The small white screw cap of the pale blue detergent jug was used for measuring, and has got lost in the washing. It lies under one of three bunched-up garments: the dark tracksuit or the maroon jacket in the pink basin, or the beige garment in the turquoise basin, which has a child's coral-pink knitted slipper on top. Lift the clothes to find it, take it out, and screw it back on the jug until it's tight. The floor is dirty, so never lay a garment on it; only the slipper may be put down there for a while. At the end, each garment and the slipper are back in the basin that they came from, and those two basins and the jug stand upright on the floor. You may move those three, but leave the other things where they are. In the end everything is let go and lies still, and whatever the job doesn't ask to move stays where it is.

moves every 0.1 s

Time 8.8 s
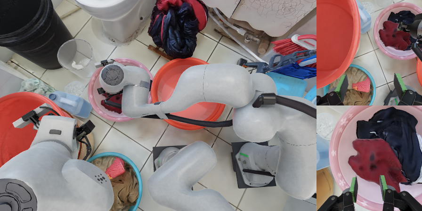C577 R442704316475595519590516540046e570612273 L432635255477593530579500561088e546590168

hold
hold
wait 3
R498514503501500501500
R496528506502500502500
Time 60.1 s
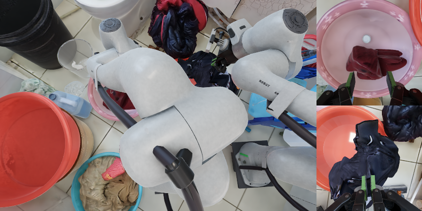C577 R562664332480596518530488595010e620565216 L458701335496600495578500437063e509569252

L497540523501521499500
L496548519501516499500
L495553515501512499500
L495551513501508499500
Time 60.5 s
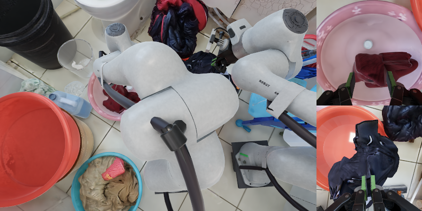C577 R562664332480596518530488595010e620565216 L458712338495600495566500425063e508574261

L495553510502504499500
L496554510502502498500
L496554508
L496546508
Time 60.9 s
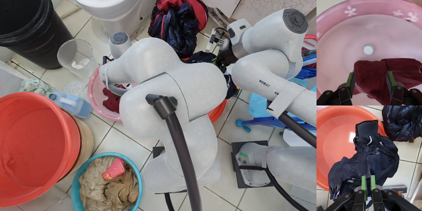C577 R562663332480596519530488595010e620565216 L458725338495600495564499423063e506579270

L495542508
L496537508
L496533508
L497530507
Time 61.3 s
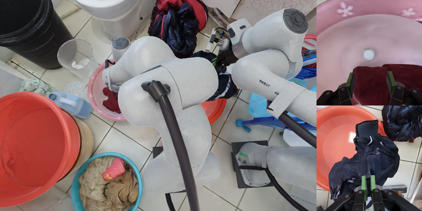C577 R562663332480596519530488595010e620565216 L458734339495600494564499423063e504584275

L497526506
L497523506
L497521505
L497520505503499499500
